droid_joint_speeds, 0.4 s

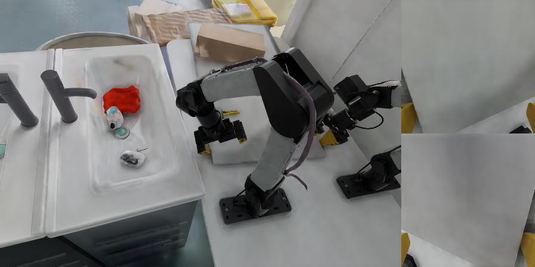R joints 13 71 30 -40 -26 22, 175 -78 39, 4 47 -88, -11 -87 -48, 94. L joints 28 96 51 -63 21 36, 198 236 37, -9 -44 -89, -6 -89 45, 94. Camera -171 467 663, 55 -22 -81, -22 -97 11

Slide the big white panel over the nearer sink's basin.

[-0.15, 0.00, -0.08, 0.01, -0.10, -0.20, 0.00, 0.01, -0.05, -0.10, 0.15, 0.00, 0.08, 0.00]
